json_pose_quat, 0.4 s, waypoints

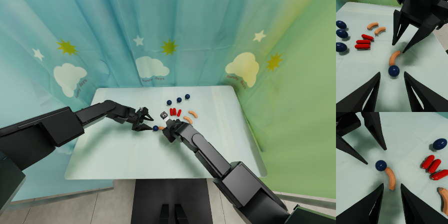R 447 31 53, 41 42 -81, 71 -71 -2, 37. L 473 119 57, -6 -79 -61, -100 1 8, 52. Base. Camera 219 25 629, 50 0 -87, 0 -100 0
{"right": {"position": [0.447, 0.031, 0.053], "rotation": [0.125, -0.880, -0.361, -0.283], "gripper": 0.037}, "left": {"position": [0.473, 0.119, 0.057], "rotation": [0.339, 0.644, -0.625, 0.283], "gripper": 0.052}, "base": [0.000, 0.000, 0.000]}

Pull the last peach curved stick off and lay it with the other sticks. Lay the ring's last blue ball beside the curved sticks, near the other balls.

{"right": {"position": [0.452, 0.034, 0.015], "rotation": [0.120, -0.877, -0.374, -0.277], "gripper": 0.039}, "left": {"position": [0.464, 0.093, 0.024], "rotation": [0.349, 0.635, -0.631, 0.278], "gripper": 0.054}}
